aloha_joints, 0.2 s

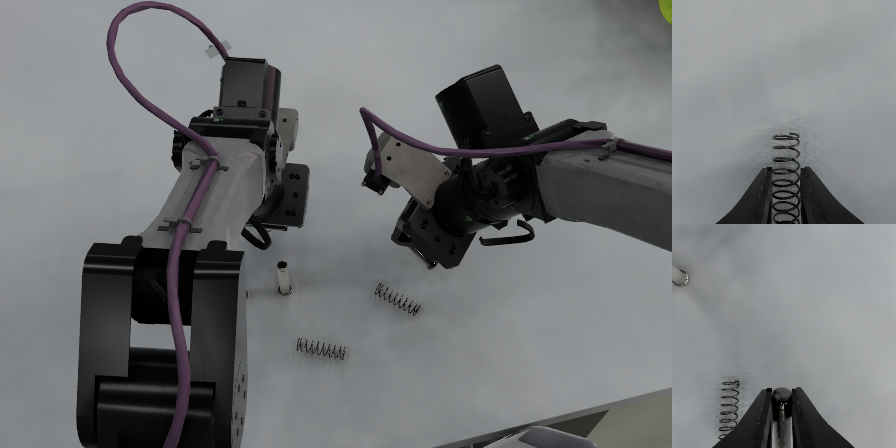R joints 13 114 74 -23 -19 -29, 432 -75 68, 33 41 -85, 73 -68 -5, 10. L joints -18 138 107 -38 2 3, 521 57 33, 35 -15 -93, -36 -93 1, 14. Camera 10 106 815, 51 -13 -85, -24 -97 0
[-0.311, 2.406, 1.876, -0.657, 0.032, 0.050, 0.15, 0.219, 1.997, 1.285, -0.406, -0.338, -0.504, 0.11]

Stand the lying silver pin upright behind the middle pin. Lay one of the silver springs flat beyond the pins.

[-0.309, 2.431, 1.856, -0.586, 0.024, 0.045, 0.00, 0.179, 1.911, 1.147, -0.119, -0.511, -0.523, 0.00]
